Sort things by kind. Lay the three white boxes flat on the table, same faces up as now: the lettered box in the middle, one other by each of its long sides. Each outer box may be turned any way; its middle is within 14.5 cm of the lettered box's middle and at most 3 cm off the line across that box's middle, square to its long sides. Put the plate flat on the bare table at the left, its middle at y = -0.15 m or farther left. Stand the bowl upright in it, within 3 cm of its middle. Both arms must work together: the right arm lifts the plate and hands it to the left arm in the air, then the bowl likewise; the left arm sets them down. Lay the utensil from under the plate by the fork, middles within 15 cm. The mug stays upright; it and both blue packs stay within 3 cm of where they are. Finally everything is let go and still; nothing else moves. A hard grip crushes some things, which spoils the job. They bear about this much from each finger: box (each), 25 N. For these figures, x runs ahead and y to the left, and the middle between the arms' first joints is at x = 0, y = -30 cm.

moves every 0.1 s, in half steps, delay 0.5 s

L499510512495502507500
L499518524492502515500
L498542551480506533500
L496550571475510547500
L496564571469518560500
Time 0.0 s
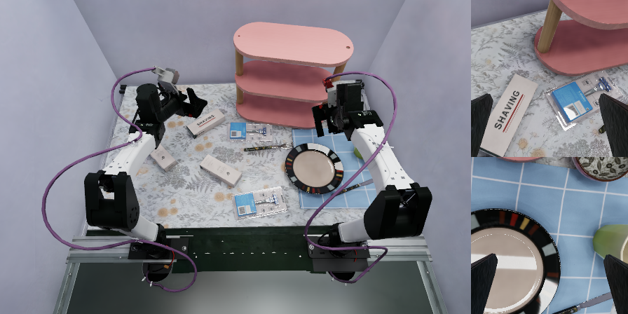C561 R579693386512574567595473513091 L459676408555520581583476450091

L496584555461526567500
L493604525456534569494
L488614503452540570494
L485620474447548568500
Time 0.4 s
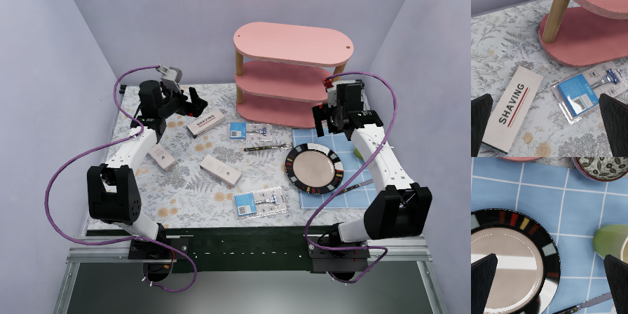C561 R579693386512574567595473513091 L459681413554530579584479451091

L483620458445552565500
L488616447452550554500
L491610443457546543500
L496580446469532530500
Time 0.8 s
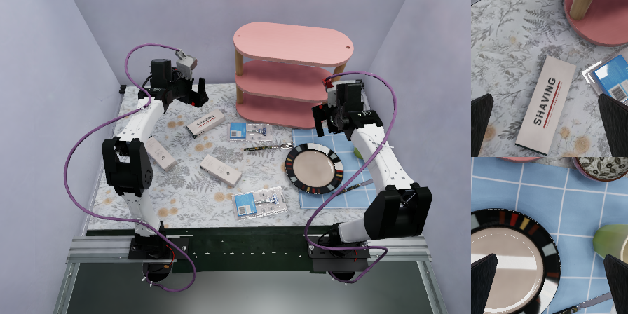C561 R579693386512574567595473513091 L459692426549555567583495444088

L500546466484522516500
L502512482495512509500
L505496491500508504500
L505496491500506502500
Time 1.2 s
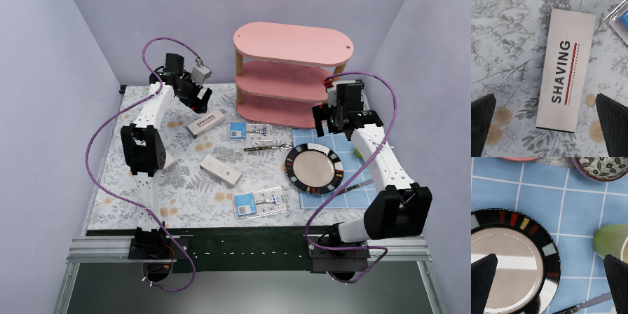C561 R579693386512574567595473513091 L457707427542578546572502430086

L507496491
L507494491
L507494491
L507492491
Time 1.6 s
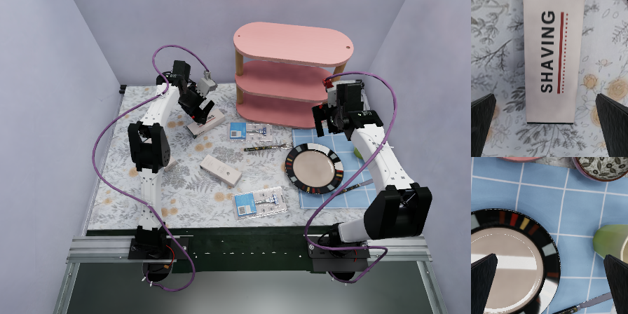C561 R579693386512574567595473513091 L456719421537588530563500422086

L505494491
L503492494
L500492496
L500490498
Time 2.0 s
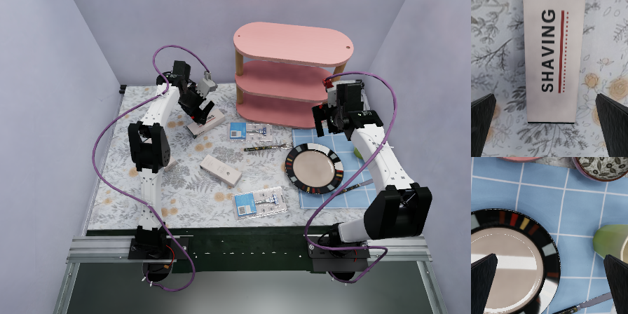C561 R579693386512574567595473513091 L456719421537588530562501422086

L500490500
L500488500
L500490500
L500490502
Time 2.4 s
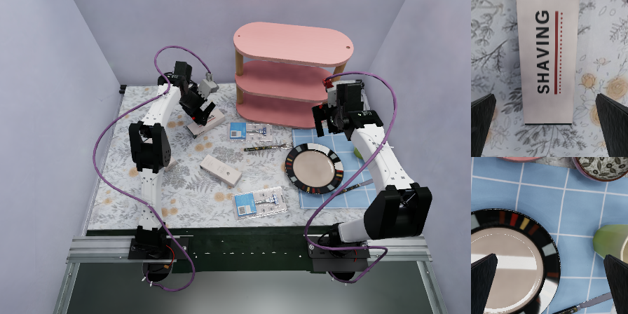C561 R579693386512574567595473513091 L457720420537588529561501421086

L500490502
L500492502
L500496500
hold
hold
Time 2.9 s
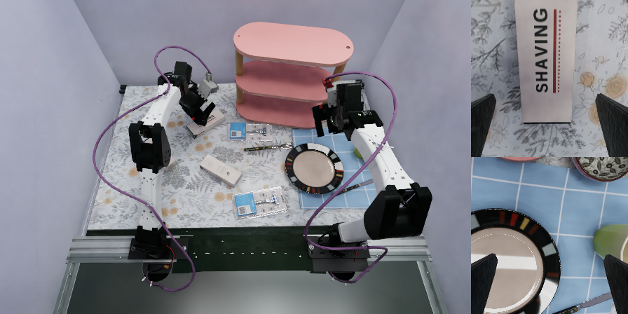C561 R579693386512574567595473513091 L457720420537589529561500420086

hold
hold
hold
hold
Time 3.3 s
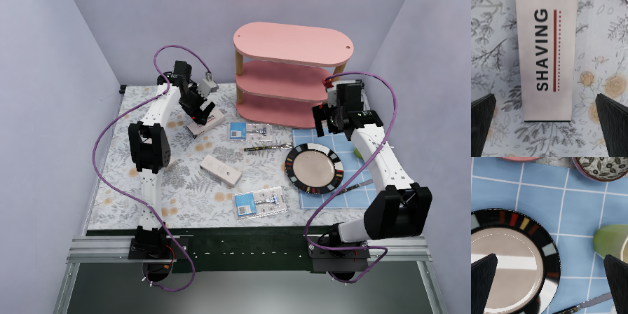C561 R579693386512574567595473513091 L457719420537588529561501420086

hold
hold
hold
L507512507
L511524511
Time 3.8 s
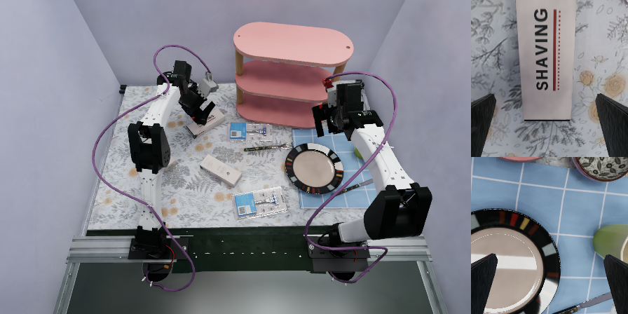C561 R579693386512574567595473513091 L457718420537588529561501420086

L520552520500500500494
L531580525498500500494
L533598522496500500495
L528616519
L517610510492498501500
L509592509494498503500
L505564509
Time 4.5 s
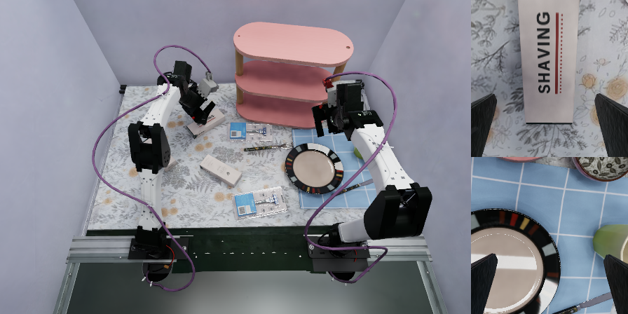C561 R579693386512574567595473513091 L457719421537588531560502420083

L505546511
L505542507496498502494
L504544502494498503494
L504544500492498503488
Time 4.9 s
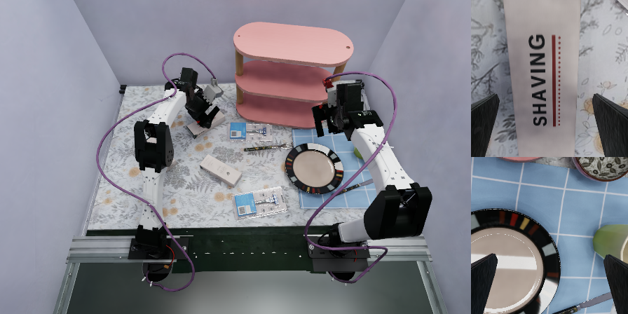C561 R579693386512574567595473513091 L461728422538588530559501420080

L502544500492498503488
L502542498492498503488
L502528498496498502488
L500508502500498502488
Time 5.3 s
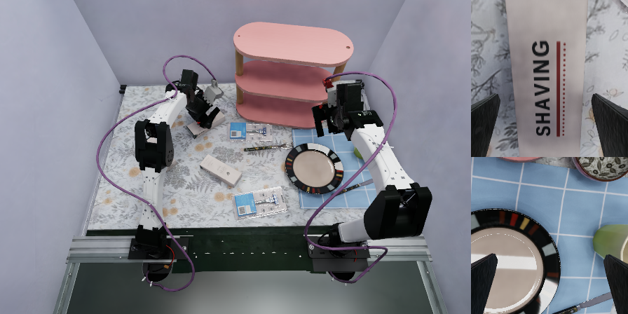C561 R579693386512574567595473513091 L461730423538587531560503420077

L498494504502498502490
L498492504502500502493
L498492504502500502494
L498492504502500502494
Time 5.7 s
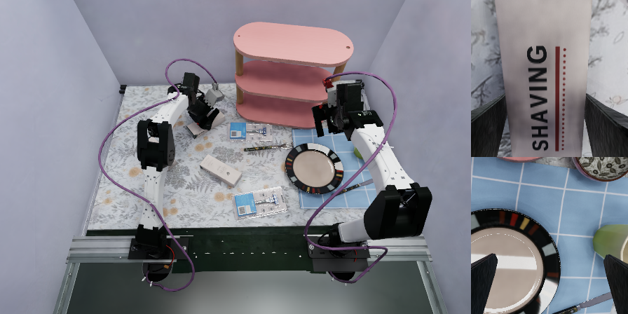C561 R579693386512574567595473513091 L461735423538588529560500420063

L498490504502500500504
L498488504
L498468504
L498448504
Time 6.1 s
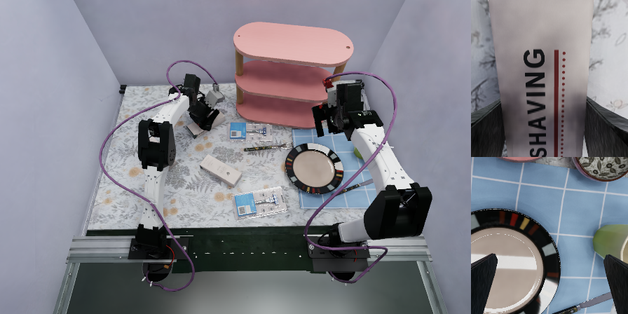C561 R579693386512574567595473513091 L462737423537588528560500420057

L503414492500492502500
L508390479496488502500
L516392432485466506500
L522386391477446507500
L521394351475424511500
L517402329477410513500
L500424325485398514500
L486446328491390513500
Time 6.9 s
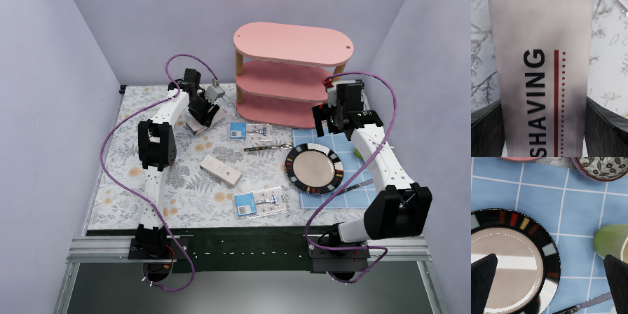C561 R579693386512574567595473513091 L462731424535589529562501422057

L469474334502384514500
L460486344512382513500
L445500355525382509500
L436508366535382508500
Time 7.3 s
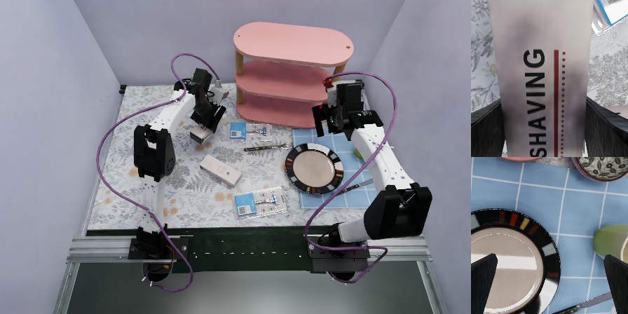C561 R579693386512574567595473513091 L467718402520594526583497445057

L431526393541394505500
L434538419543404503500
L449542460534430502500
L464536488527452503500
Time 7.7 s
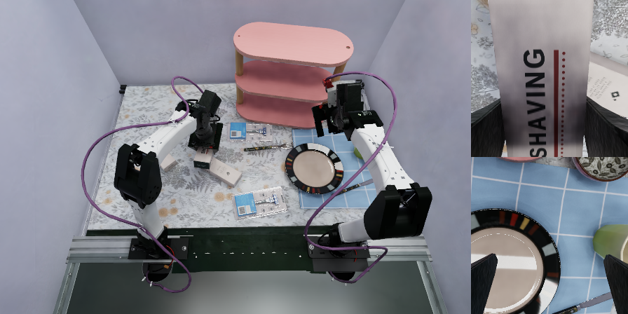C561 R579693386512574567595473513091 L466715377501597525599503484057

L479516510520470502500
L488504515516484502500
L487498510510490503500
L485498506507494505500
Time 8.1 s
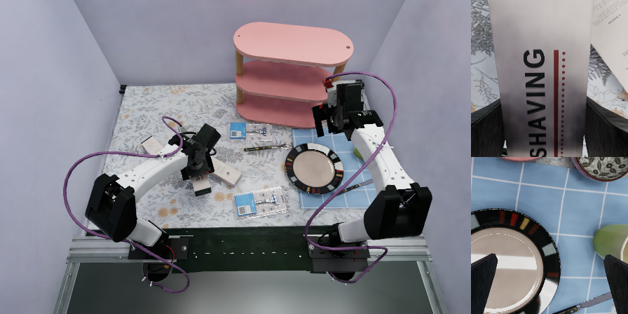C561 R579693386512574567595473513091 L457720353481592534594506535057

L482498500503496508500
L482498498503498508500
L484498498501498508500
L485500496
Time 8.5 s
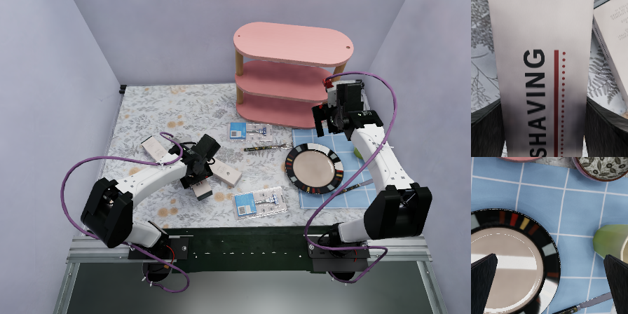C561 R579693386512574567595473513091 L455724353477590538587501549057

L492498497
L494498497
L496500496
L498500496
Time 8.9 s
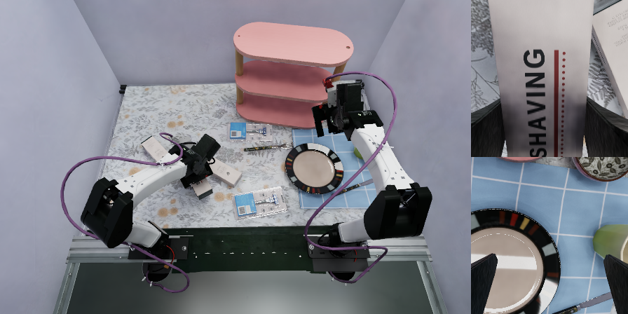C561 R579693386512574567595473513091 L455724353476589539586501550057

hold
hold
hold
hold
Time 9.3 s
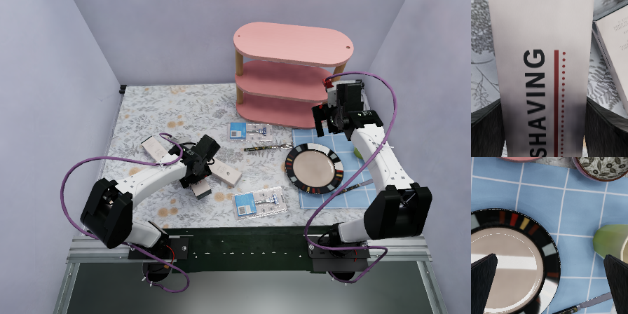C561 R579693386512574567595473513091 L453723353474588540586503551057

L500512502
L500526502
L500550502
L502566504
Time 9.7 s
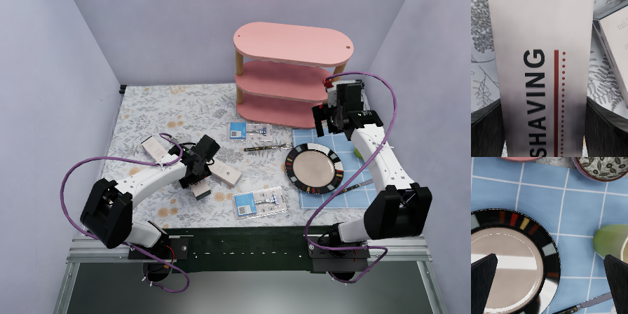C561 R579693386512574567595473513091 L453723353473588539586503551057

L507564509
L512554513
L514534517504502496500
L514520515506502495500
R488510487499496494500 L510514513
R479518474500494486500 L507512507
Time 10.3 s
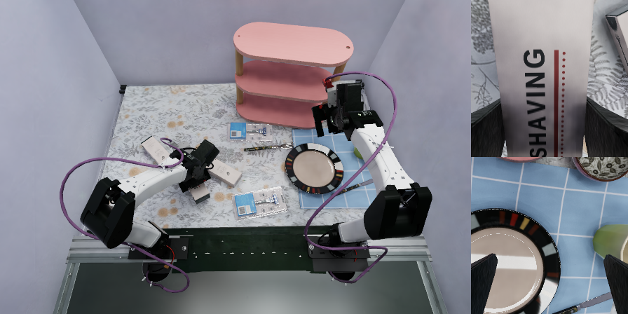C561 R579693386512574567595473513091 L452730351472588538586505551057

R451540443499486470481 L505510507500502498517
R429544422503478455481 L505510506500502500517
R416540413510474445470 L504498504498502500515
R416534415515476440483 L502486502
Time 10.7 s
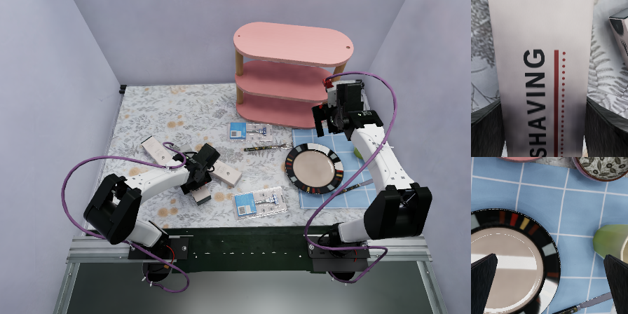C561 R579693386512574567595473513091 L452734352473588539586503551057

R424536420517480438473 L498450504
R430542419517486438484 L495412507498500500500
R442550412517488440478 L468394534500494498505
R453564403515490438488 L439394551500490498505
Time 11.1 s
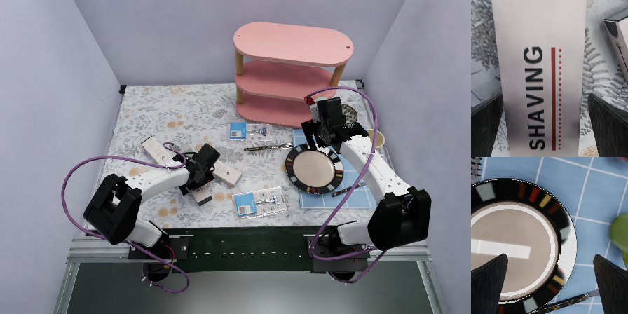C561 R569703376513577563589463526070 L453734353474588541586502551072

R479576388515492438492 L399422566496484500509
R495580384515492440500 L386448573492486501506
R519570401518496450500 L383464584490488499507
R534558424519496458500 L386472594492492499500
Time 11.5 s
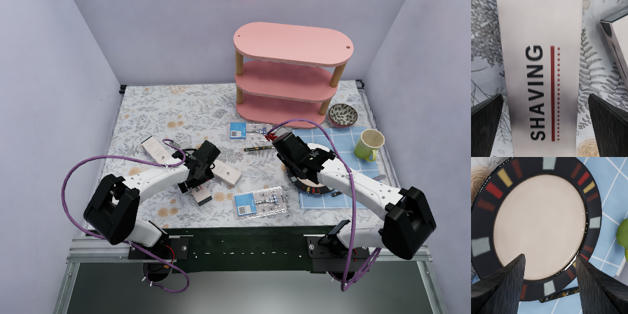C561 R551710361519570569567440543040 L453729354474588540586502551074

R549530474519502474500 L408490591494496497500
R554508512518504484500 L425504583497500494500
R546492533515504492500 L459516563499504494500
R530486537514502496500 L483522548503508494500
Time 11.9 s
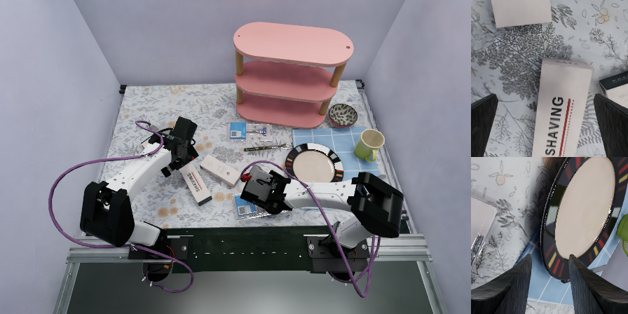C561 R540725343528563573540424551031 L436716366467586538577501563083

R513480529514498498500 L502510536505508493500
R504478522514496498500 L509500529507508493500
R506478515511496495500 L508498521505506493500
R509478511511496493500 L508500515503504494500
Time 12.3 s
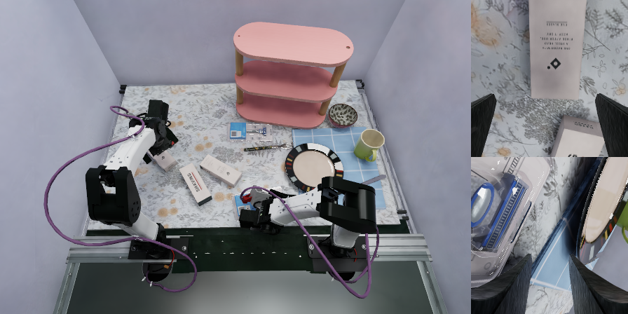C561 R546733336535557574528418550031 L418716377463588530571506570085

R511478511509498493500 L508500515503504494500
R511478511511498493500 L508500513503504494500
R511482509509498495500 L506500513504504496500
R511486507507500495500 L505498509
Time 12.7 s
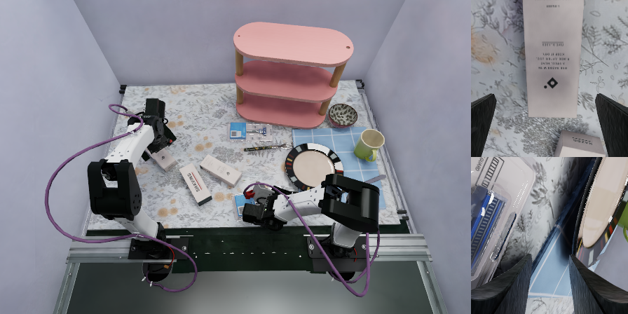C561 R547734338535556575530418548031 L417718380463588531572505569085

R508490503 L503496508
R504496502 L500496504
R504498500 L500496504
L500496502
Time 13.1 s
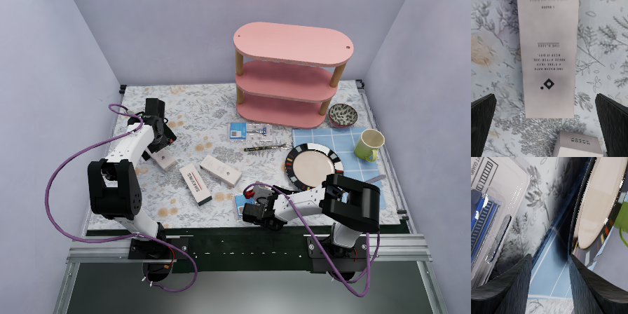C561 R547733339535555576529417547031 L417719381465588532573504569085

L500496502
L498496502
L498496502
hold
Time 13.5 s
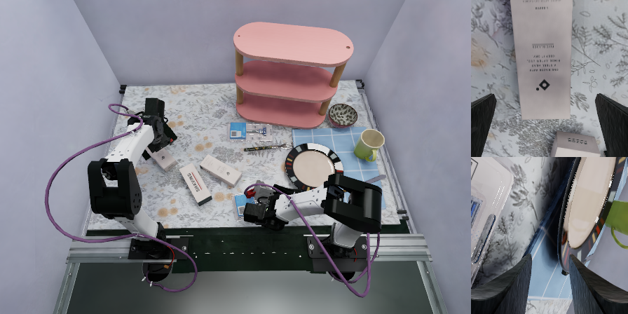C561 R548731340535551578527414544031 L418719382467588533574502568085

hold
hold
hold
hold
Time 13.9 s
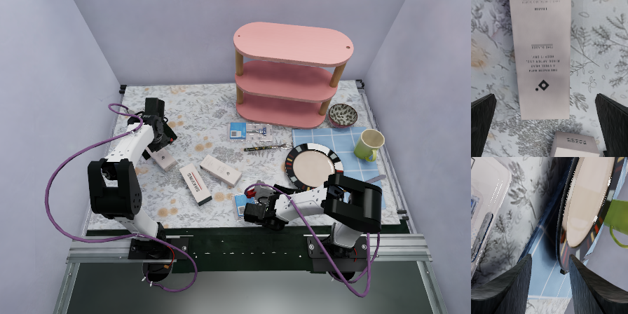C561 R549731340536551578527414544031 L418719382467588534574502567085

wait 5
L494512503
L489524507498498500500
L476552517498496500494
L468576524498496500494
L474586519500498500495
L485588510
L498570502
L504550504
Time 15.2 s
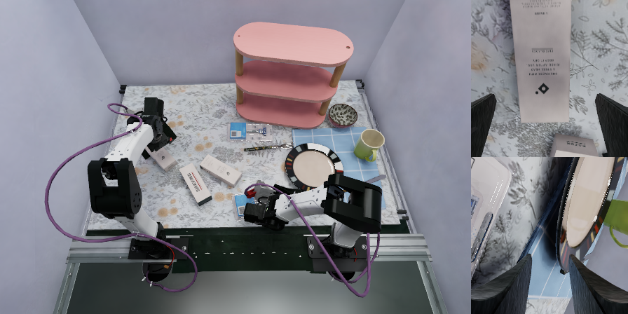C561 R549731340536551578526414544031 L417719383466588534573502568085

L504532502
L506522495
L505520491498502496494
L504522485496502496494
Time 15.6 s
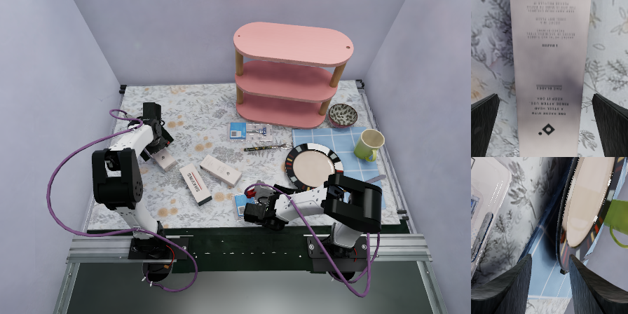C561 R549731340536551578527414544031 L412729386465588531571503570080

L506522483494502497488
L506522483494502497488
L506520485494502497488
L505514489496502498488
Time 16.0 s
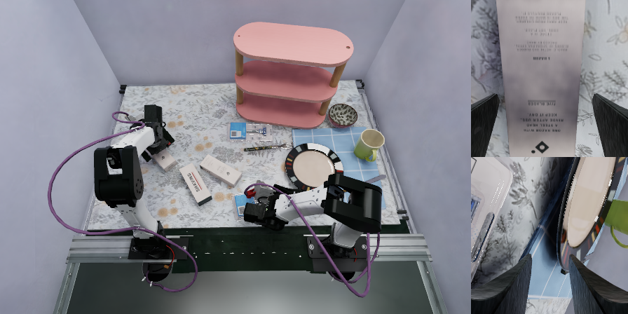C561 R548731340536552578527414544031 L412732388465587534571502570079

L504506496498500498488
L502500498500500500490
L500500498500500500495
L500500498500500500495
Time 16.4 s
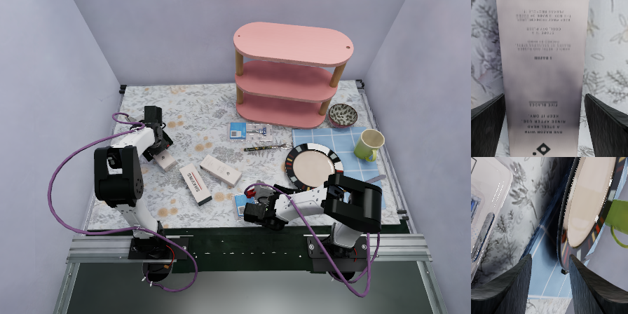C561 R548731340536552578527415544031 L412734387465587534572502570066

L500500498500500500495
R500500502 L500500498500500500505
R502500504
R507500509 L500498498
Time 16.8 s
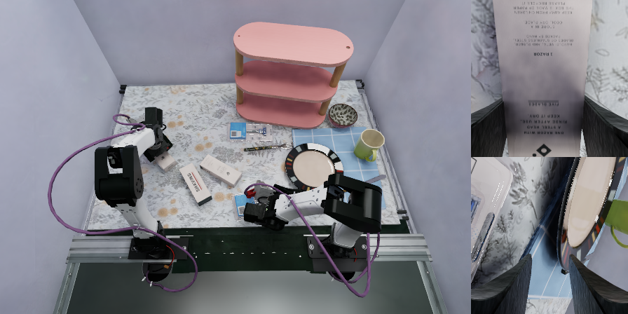C561 R548731340536552578527415544031 L412735386466588532572502569055

R510498515 L500496498
R512498517 L500476498
R516498518 L502456498
R516498516500494498500 L504426485
R516500516500494496500 L507394475
R514500517500494496500 L517388442506506501500
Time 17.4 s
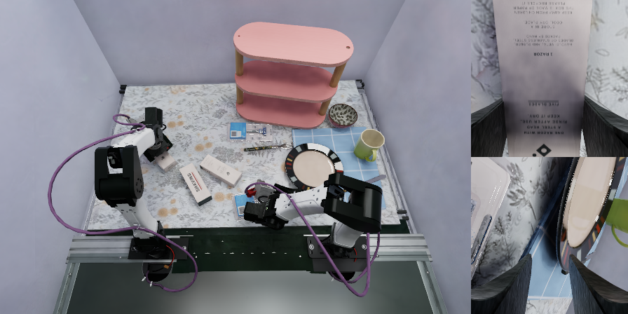C561 R549731341537552577528415544031 L412735386466588532572502569055

R512502517500494498500 L527392416510508501500
R514500517500494498500 L544420378508514501500
R512500517500494498500 L559454350500520500500
R512500517502494498500 L573480347496524500500
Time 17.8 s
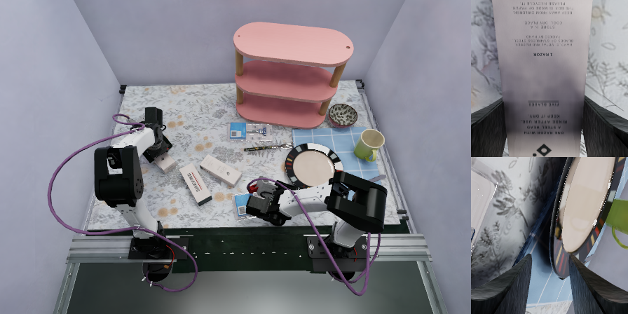C561 R551731343538552577529415544031 L413734383466589529572505569055

R512502517502494498500 L580488352496526500500
R512502515500494498500 L574500375498522500500
R510500513502494500500 L562514390500516502500
R505498509502494500500 L530524428498504504500
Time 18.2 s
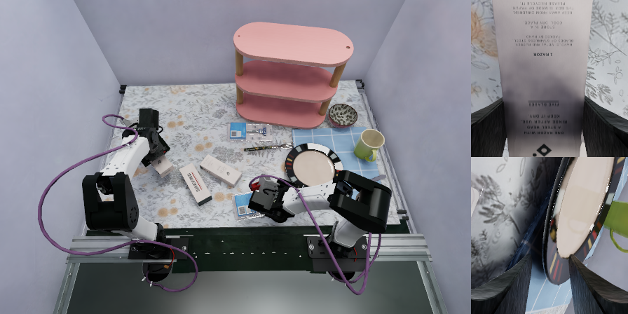C561 R553731346538552576528415544031 L416720371468588535575501566055

R503500506500494500500 L507526459501496506500
L493512489503490506500
L490498503507490505500
L493488511508492503500
